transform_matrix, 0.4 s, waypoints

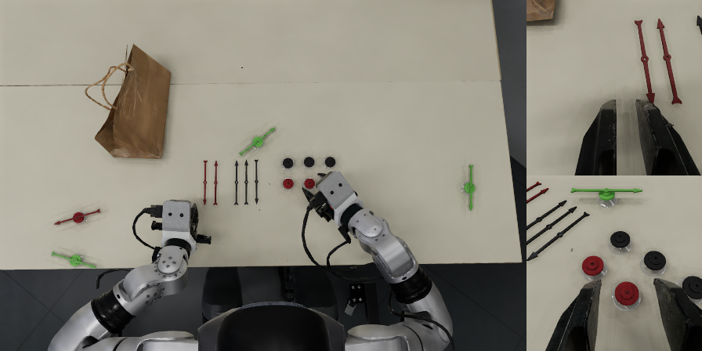R 276 -96 45, 62 53 -58, 65 -76 0, 37. L 234 157 35, 73 -6 -68, -9 -100 -1, 13. Camera 149 7 860, 18 0 -98, -2 -100 0
right matrix: 0.444 0.648 0.619 0.276 0.380 -0.761 0.525 -0.096 0.812 0.002 -0.584 0.045; gripper: 0.037
left matrix: 0.679 -0.089 0.729 0.234 -0.069 -0.996 -0.056 0.157 0.731 -0.012 -0.683 0.035; gripper: 0.013

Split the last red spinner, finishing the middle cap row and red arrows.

right matrix: 0.165 0.965 0.205 0.280 0.555 -0.263 0.789 -0.085 0.815 -0.017 -0.579 0.053; gripper: 0.038
left matrix: 0.612 -0.345 0.712 0.221 -0.225 -0.939 -0.262 0.281 0.758 0.000 -0.652 0.060; gripper: 0.012
